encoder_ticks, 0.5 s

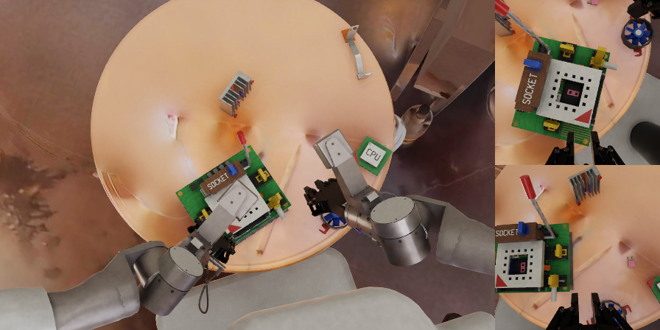R joints -4 55 -53 -117 66 20 -36, 291 -152 160, 50 26 -82, 26 -96 -15, 16. L joints -54 38 112 -111 -74 31 33, 267 31 148, 25 -37 -89, -85 -52 -3, 20. Camera 113 32 1304, 22 -7 -97, -30 -95 0
2003,2678,1445,722,2795,2274,1635,16,1429,2485,3324,781,1210,2397,2429,20

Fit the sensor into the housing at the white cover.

2312,2505,1467,1047,2981,2755,1627,16,1527,2583,3355,807,1314,2240,2412,20
